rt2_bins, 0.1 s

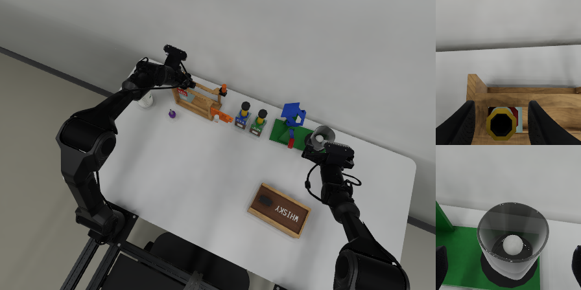R 508 -232 108, 84 16 -52, 18 -98 0, 99. L 529 307 140, 57 -4 -82, -6 -100 1, 39. Camera 109 -19 869, 31 14 -94, 42 -91 0

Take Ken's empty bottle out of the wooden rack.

0 128 128 128 128 128 128 0 128 128 128 127 129 129 171
